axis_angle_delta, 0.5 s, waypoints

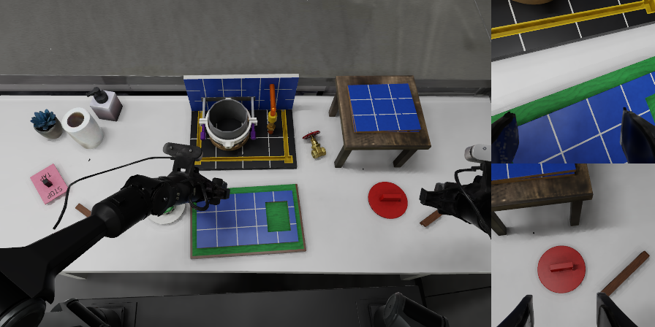R 203 -358 282, 59 -10 -80, -16 -99 0, 37. L 289 83 120, 41 -37 -84, -31 -92 25, 66. Camera 3 5 849, 42 -1 -91, -2 -100 0

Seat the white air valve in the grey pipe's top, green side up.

right position: 0.0 0.0 0.0; rotation: -0.90 -0.41 -0.12 0.1; gripper: 3.7
left position: -4.9 11.0 -3.8; rotation: 0.48 -0.76 0.45 16.9; gripper: 8.2
